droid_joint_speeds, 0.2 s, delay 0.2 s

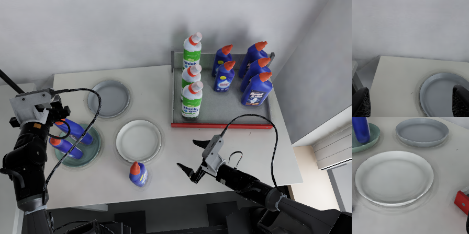R joints 43 72 -20 -16 -25 14, 221 -47 159, 56 72 -40, 78 -63 -4, 93. L joints 15 63 -65 -19 31 16, 355 353 346, 87 14 -47, 16 -99 0, 65. Camera 18 12 974, 39 -3 -92, -8 -100 0

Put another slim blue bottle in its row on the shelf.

[0.27, 0.22, -0.01, 0.19, -0.32, -0.17, 0.00, 0.00, 0.00, 0.00, 0.00, 0.00, 0.00, 0.29]
